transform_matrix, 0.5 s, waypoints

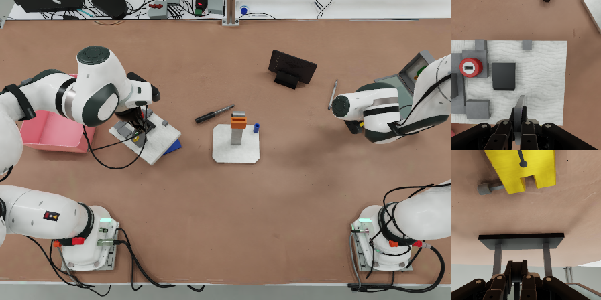R 436 -600 95, 29 -77 -57, 93 36 0, 15. L 296 323 203, -5 0 -100, -60 -80 3, 8. Camera -96 30 1036, 36 0 -93, 0 -100 0
right matrix: -0.207 0.933 0.294 0.436 0.533 0.360 -0.766 -0.600 -0.821 -0.002 -0.572 0.095; gripper: 0.015
left matrix: 0.797 -0.601 -0.050 0.296 -0.602 -0.798 -0.001 0.323 -0.039 0.031 -0.999 0.203; gripper: 0.008

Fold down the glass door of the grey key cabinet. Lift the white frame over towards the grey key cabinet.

right matrix: -0.210 0.937 0.280 0.435 0.542 0.350 -0.764 -0.603 -0.814 -0.009 -0.581 0.077; gripper: 0.000
left matrix: 0.645 -0.764 -0.003 0.228 -0.764 -0.645 -0.009 0.293 0.005 0.008 -1.000 0.229; gripper: 0.000
